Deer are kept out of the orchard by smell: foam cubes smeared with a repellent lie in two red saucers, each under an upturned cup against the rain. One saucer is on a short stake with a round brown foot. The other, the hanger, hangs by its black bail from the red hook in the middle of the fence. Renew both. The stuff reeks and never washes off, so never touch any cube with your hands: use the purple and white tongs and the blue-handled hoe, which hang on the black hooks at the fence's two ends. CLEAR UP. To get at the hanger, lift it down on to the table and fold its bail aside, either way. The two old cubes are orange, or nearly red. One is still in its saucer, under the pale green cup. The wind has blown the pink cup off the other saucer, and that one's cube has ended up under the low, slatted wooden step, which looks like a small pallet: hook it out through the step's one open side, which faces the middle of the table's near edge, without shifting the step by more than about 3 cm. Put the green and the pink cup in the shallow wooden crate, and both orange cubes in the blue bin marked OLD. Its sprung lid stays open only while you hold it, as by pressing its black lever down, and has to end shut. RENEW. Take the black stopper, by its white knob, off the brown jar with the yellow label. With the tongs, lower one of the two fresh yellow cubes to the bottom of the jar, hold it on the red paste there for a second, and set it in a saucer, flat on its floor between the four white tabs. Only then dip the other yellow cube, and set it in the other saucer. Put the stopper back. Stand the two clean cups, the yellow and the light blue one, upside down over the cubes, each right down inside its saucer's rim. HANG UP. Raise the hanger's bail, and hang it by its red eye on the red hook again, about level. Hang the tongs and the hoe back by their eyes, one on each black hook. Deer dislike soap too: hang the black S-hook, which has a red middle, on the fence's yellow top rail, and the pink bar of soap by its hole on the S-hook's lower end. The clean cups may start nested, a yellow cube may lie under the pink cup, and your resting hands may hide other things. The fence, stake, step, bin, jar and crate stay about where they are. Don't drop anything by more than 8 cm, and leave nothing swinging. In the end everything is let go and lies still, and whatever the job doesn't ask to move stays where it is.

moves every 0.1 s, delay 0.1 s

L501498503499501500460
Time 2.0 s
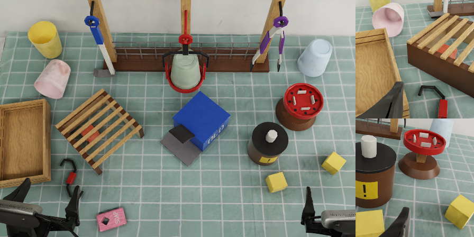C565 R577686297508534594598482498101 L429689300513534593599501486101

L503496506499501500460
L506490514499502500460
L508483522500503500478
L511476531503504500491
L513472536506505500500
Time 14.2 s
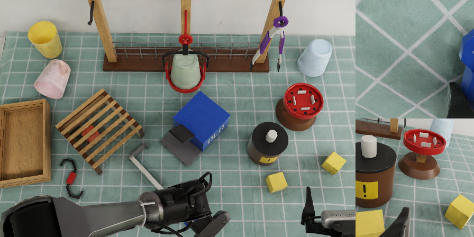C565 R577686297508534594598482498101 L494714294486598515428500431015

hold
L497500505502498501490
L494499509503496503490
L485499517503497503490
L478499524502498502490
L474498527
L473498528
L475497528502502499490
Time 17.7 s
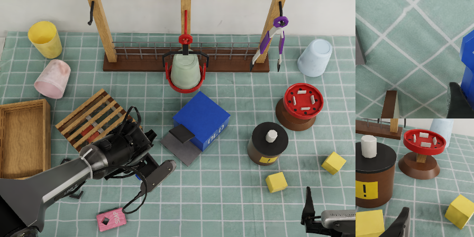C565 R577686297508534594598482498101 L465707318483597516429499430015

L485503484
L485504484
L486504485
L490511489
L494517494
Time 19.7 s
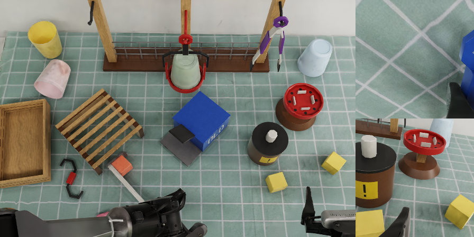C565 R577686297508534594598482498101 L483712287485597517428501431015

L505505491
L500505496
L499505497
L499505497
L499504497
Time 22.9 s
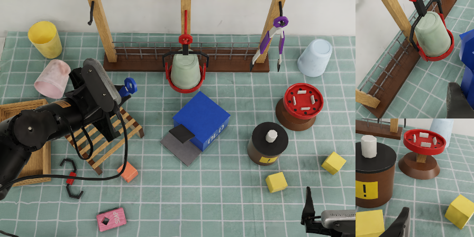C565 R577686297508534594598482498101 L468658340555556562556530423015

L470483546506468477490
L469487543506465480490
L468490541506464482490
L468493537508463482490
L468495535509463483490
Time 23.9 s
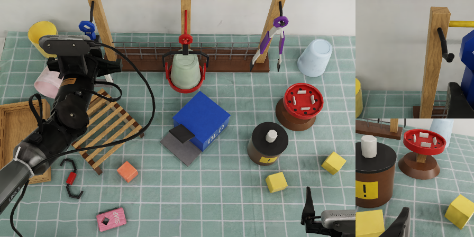C565 R577686297508534594598482498101 L450658369505528596600495496015

L494515515504498501490
L494509510503498502490
L493501505503498501490
L493494502504498502490
L493492502504498502490
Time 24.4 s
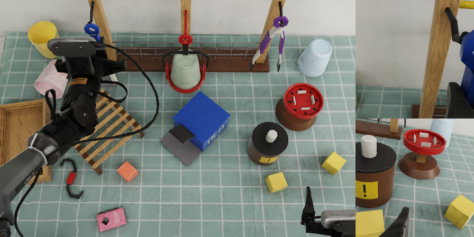C565 R577686297508534594598482498101 L451665373505528596600493497015

L493493501504498502490
L493494501503498502490
L494495501502498501490
L496496501
L498497500
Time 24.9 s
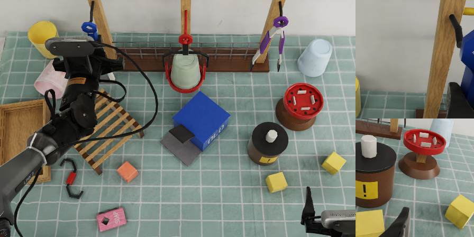C565 R577686297508534594598482498101 L450663374503526597600494498015

L499498500
hold
hold
L499501503
L499503506499500501490
L500504509
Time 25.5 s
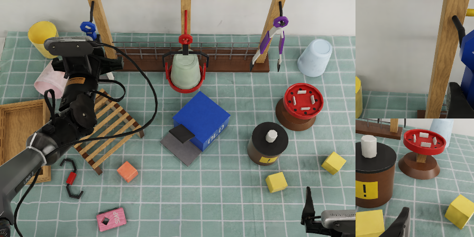C565 R577686297508534594598482498101 L449663374502525597600495499015

L501505511
L502506511
L502506511
L503506512
L503506513
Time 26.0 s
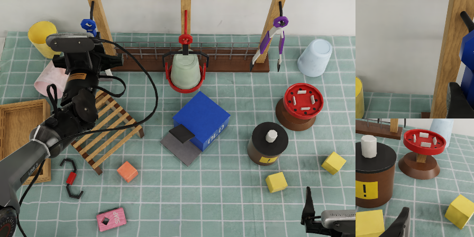C565 R577686297508534594598482498101 L448666378501526597600496500015

L503507513
L502509512
L502506508
L502502505
L502500503
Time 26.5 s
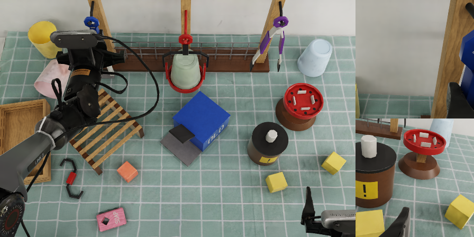C565 R577686297508534594598482498101 L449669381502527596600496499015

L501500503
L501500502
hold
hold
hold
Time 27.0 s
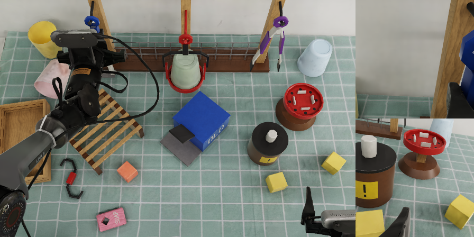C565 R577686297508534594598482498101 L449669382502526596600496499015

L501500500500500500540
L501500500500500500540
L501500500500500500540
L500501499500500500540
L500501499500500500535
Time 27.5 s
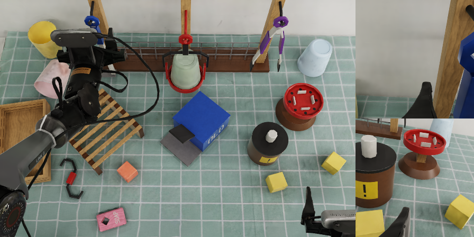C565 R577686297508534594598482498101 L449668382502526597600496499064

L500501500500500500521
L500501499500500500506
hold
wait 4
L499500491
L499497483
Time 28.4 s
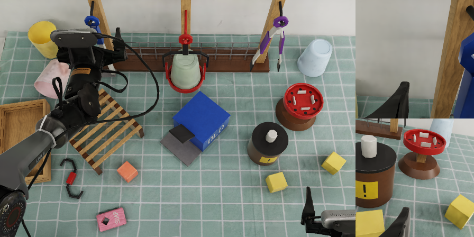C565 R577686297508534594598482498101 L449669382502526597600496499092

L500491466
L501484452
L492489458494504499500
L482498470488507500500
L476509484481510499500
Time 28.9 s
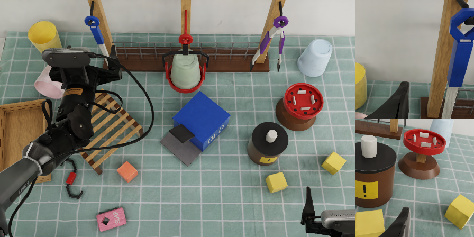C565 R577686297508534594598482498101 L447666368503529596600495498092

L475516492476511498500
L474518497474512497500
L473515500475512495500
L470519503473513498500
L467525503470513500500
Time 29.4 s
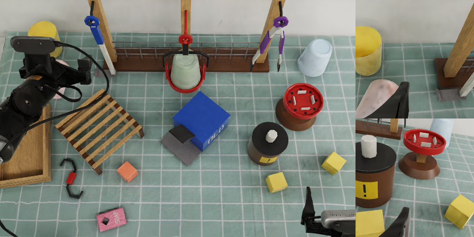C565 R577686297508534594598482498101 L433672367516558580599490488092

L463529502467511506500
L460532501466509511500
L461535502467506514500
L463537502469504515500
L477535503479502510500
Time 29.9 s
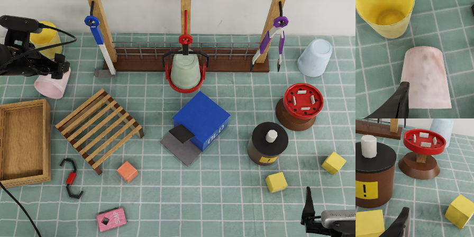C565 R577686297508534594598482498101 L416685371514587547598496479092

L490532504488500505500
L498519503495500501500
L502507503
L503498503
L503495503
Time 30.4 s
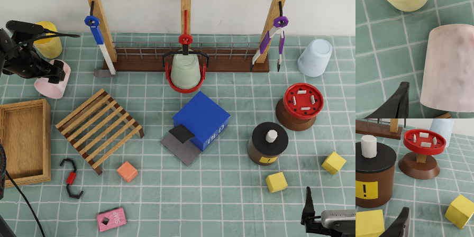C565 R577686297508534594598482498101 L411695372507594532598500479092

L503496503
L503496502
L503498501
L502499500
hold
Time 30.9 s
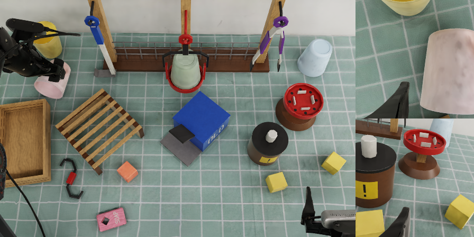C565 R577686297508534594598482498101 L412694373507594533598500478092

hold
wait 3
L502510503
L502519506
L502530511
L502538514
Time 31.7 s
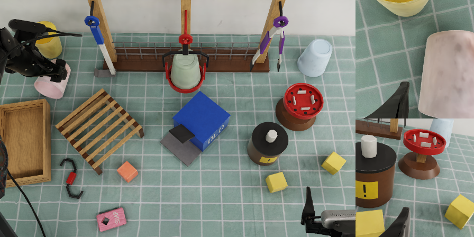C565 R577686297508534594598482498101 L412697374508594533598500478092

L502535512
L502530510
L501517506
L500509503
L499504501
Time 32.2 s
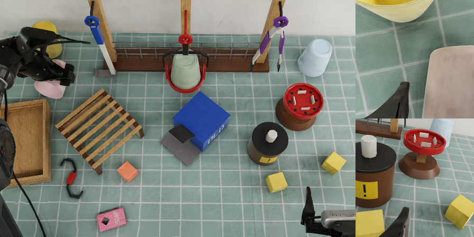C565 R577686297508534594598482498101 L413708377508594532598499479092

L499503500
L499503500
L499503500
L499502500
L499502499
